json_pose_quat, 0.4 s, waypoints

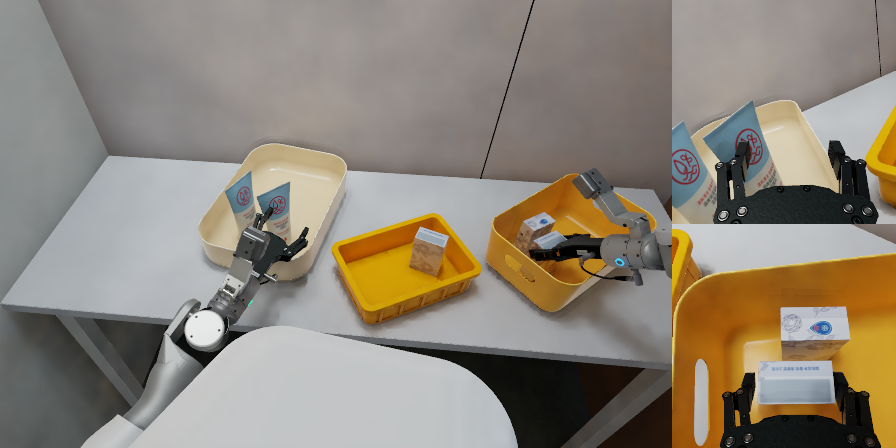R 604 -403 85, 62 36 -70, 50 -86 0, 71. L 589 121 141, 91 -39 9, -36 -89 -29, 72. Camera -13 -10 769, 69 4 -72, 6 -100 0
{"right": {"position": [0.604, -0.403, 0.085], "rotation": [0.101, -0.890, -0.240, -0.374], "gripper": 0.071}, "left": {"position": [0.589, 0.121, 0.141], "rotation": [0.042, 0.634, -0.231, 0.736], "gripper": 0.072}}

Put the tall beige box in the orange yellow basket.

{"right": {"position": [0.603, -0.396, 0.135], "rotation": [0.118, -0.877, -0.287, -0.366], "gripper": 0.072}}
